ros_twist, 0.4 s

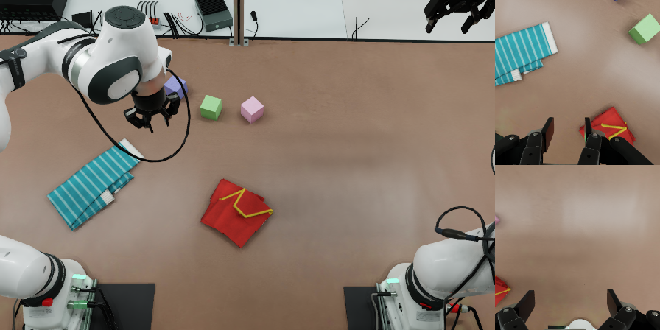R 539 -510 498, -8 4 -100, 5 -100 -4, 89. L 359 209 337, 0 3 -100, 46 -89 -3, 42. Camera -147 -15 1145, 44 -1 -90, 1 -100 2

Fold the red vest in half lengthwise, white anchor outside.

right_twist: {linear: {x: 0.000, y: 0.000, z: 0.000}, angular: {x: 0.00, y: 0.00, z: 0.00}}
right_gripper: {position: 0.089}
left_twist: {linear: {x: -0.115, y: -0.197, z: -0.115}, angular: {x: -0.02, y: -0.02, z: 0.36}}
left_gripper: {position: 0.042}
